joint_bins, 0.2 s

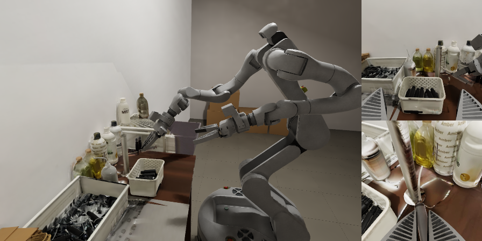R joints -16 -7 -42 -83 47 -59 -22, 646 116 125, 57 39 -73, 51 -86 -6, 16. L joints 127 -5 -9 -163 -5 17 -6, 342 277 287, 93 3 -36, 2 -100 -2, 119. Camera 283 1220 708, 13 -93 -34, -99 -14 0

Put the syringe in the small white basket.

129 132 124 128 128 130 133 24 128 128 128 128 128 128 128 253
